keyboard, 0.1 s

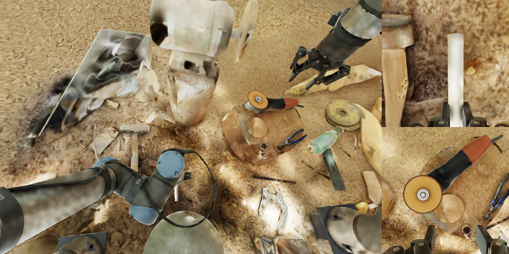R 370 378 339, -2 100 0, 86 1 -52, 52. L -33 744 78, 1 100 -1, 100 -1 8, 17. Camera 796, 4 91 42, 100 -5 0

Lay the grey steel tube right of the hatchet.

R> d12 r13 w14 e1 x1 L> x16
